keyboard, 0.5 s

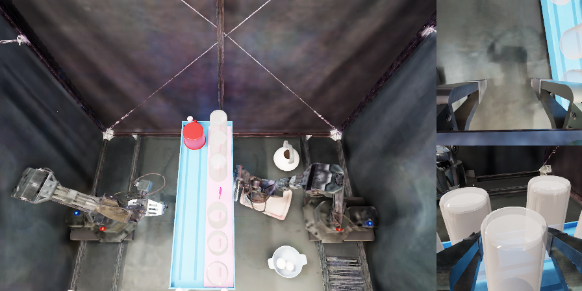R -27 1070 350, -98 3 18, 18 -1 98, 55. L -279 1130 253, 28 89 36, 96 -23 -18, 62. Camera 1213, -1 90 43, 100 1 0

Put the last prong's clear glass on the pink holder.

R> d3 r33 x14
